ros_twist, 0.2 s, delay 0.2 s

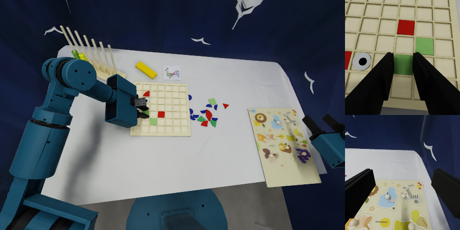R 378 -429 129, 93 -2 -37, -2 -100 -1, 72. L 488 135 22, -1 -57 -82, -100 2 0, 23. Camera 255 131 583, 35 -16 -92, -12 -99 12

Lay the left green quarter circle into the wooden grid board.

right_twist: {linear: {x: 0.000, y: 0.000, z: 0.000}, angular: {x: 0.00, y: 0.00, z: 0.00}}
right_gripper: {position: 0.072}
left_twist: {linear: {x: -0.005, y: 0.001, z: -0.006}, angular: {x: 0.00, y: 0.00, z: 0.00}}
left_gripper: {position: 0.038}
